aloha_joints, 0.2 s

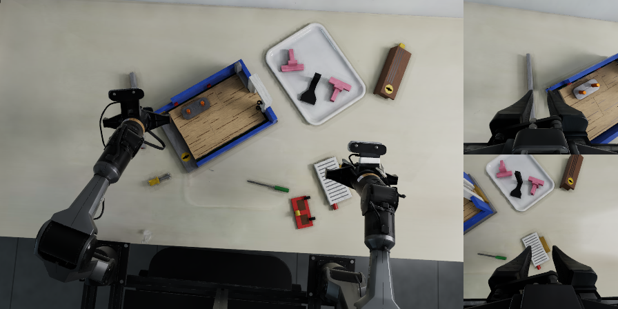R joints -5 74 -47 2 46 -5, 281 -319 156, 40 0 -92, -2 -100 0, 41. L joints -16 98 -58 20 29 -39, 393 227 114, 51 5 -86, 13 -99 2, 29. Camera 127 -26 1315, 14 1 -99, 7 -100 0
[-0.282, 1.711, -1.012, 0.341, 0.507, -0.686, 0.29, -0.082, 1.288, -0.813, 0.038, 0.805, -0.088, 0.41]

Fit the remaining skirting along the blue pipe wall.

[-0.275, 1.678, -0.909, 0.206, 0.618, -0.636, 0.31, -0.082, 1.288, -0.813, 0.038, 0.805, -0.088, 0.42]
